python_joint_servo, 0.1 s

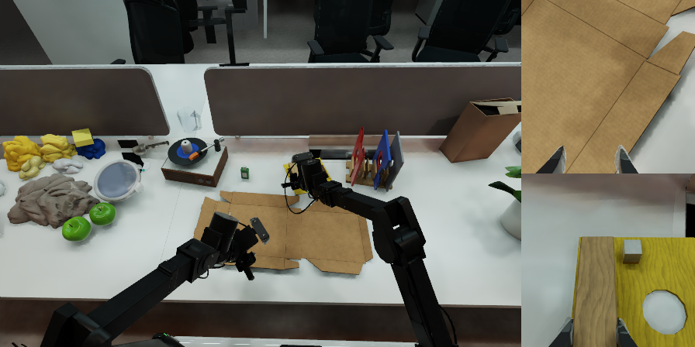R joints 26 143 106 -1 10 6, 598 -36 44, 78 21 -59, 26 -97 0, 26. L joints -27 72 41 -21 9 32, 277 128 99, 43 -43 -80, -84 -52 -18, 30. Camera -66 76 819, 66 3 -75, 2 -100 -2
right.servo_j([0.447, 2.490, 1.846, -0.015, 0.176, 0.102])
right.gripper.move(0.026)
left.servo_j([-0.479, 1.251, 0.710, -0.362, 0.157, 0.562])
left.gripper.move(0.030)

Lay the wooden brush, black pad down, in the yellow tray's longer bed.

right.servo_j([0.449, 2.491, 1.842, -0.005, 0.180, 0.107])
right.gripper.move(0.000)
left.servo_j([-0.537, 1.201, 0.661, -0.385, 0.011, 0.681])
